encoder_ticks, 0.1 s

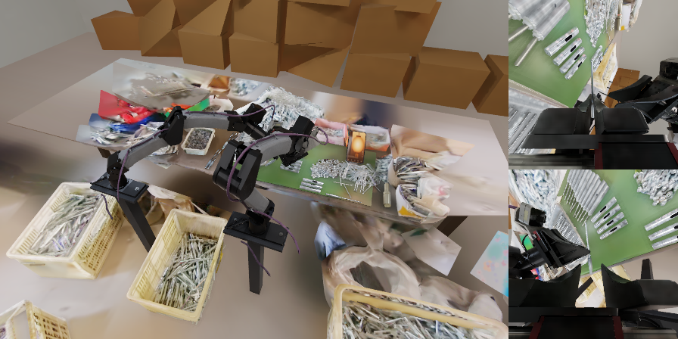R joints -18 62 43 -33 -21 32, 274 -314 127, 65 17 -74, -46 -69 -56, 41. L joints -50 157 143 -21 39 -57, 316 -279 84, -9 -88 -46, -19 -44 88, 3. Camera -500 -481 839, 66 25 -71, 35 -94 0
1847,2759,2539,1670,1806,2408,41,1474,3838,3670,1806,2492,1403,3

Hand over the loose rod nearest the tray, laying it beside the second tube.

1853,2753,2539,1668,1785,2402,42,1473,3836,3676,1803,2518,1405,0
